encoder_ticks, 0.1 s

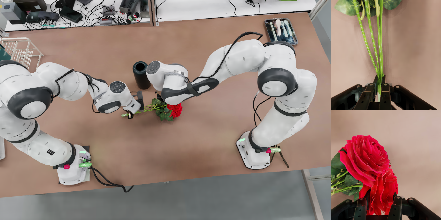R joints 24 21 40 -117 -16 116 88, 242 -76 129, -8 -26 -96, -22 -94 27, 44. L joints -33 12 -21 -152 14 165 20, 243 178 26, 1 -4 -100, -100 -7 0, 11. Camera -230 -14 1198, 38 -1 -93, -8 -100 -2
2323,2282,2504,716,1861,3368,3053,44,1671,2186,1810,315,2206,3920,2280,11

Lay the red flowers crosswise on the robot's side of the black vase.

2324,2271,2501,695,1851,3387,3067,12,1658,2199,1819,326,2219,3919,2260,5
